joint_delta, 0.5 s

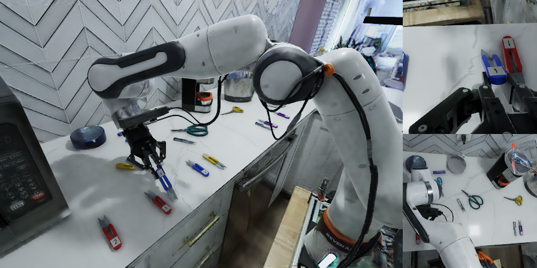R joints 11 38 6 -74 15 71 25, 495 223 53, -73 10 -68, 16 99 -2, 21. Camera 152 512 478, 48 -70 -53, -81 -59 5

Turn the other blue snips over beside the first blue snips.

R545263485158422875490479
